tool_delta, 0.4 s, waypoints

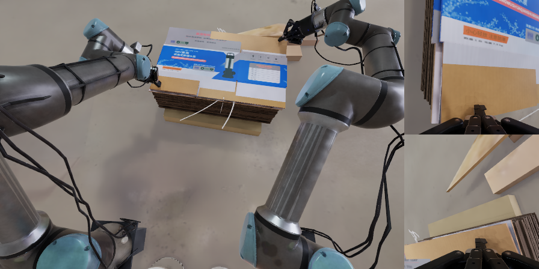R 376 702 797, -56 77 32, 66 64 -38, 0. L -214 707 540, 49 87 -6, 86 -50 -11, 0. Camera 999, -2 93 38, 100 2 0

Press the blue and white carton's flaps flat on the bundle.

R500480452500500500500 L500510448500500500499
